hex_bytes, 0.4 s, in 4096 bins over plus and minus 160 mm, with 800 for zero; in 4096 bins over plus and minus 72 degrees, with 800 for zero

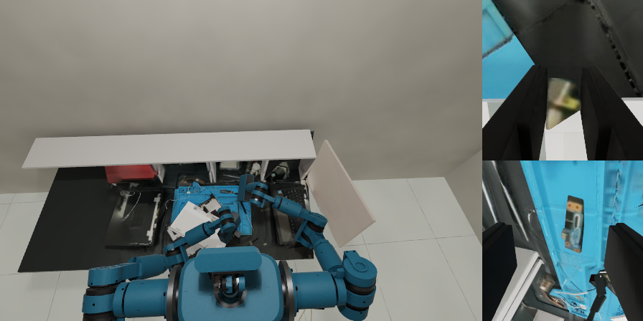R -10 1311 651, -38 85 37, -12 35 -93, 44. L -35 1367 405, 11 99 -7, -50 -1 -86, 17. Camera 1400, 1 84 54, 100 -1 0

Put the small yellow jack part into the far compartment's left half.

80080080080080080061850967C68489F8B569CDBC
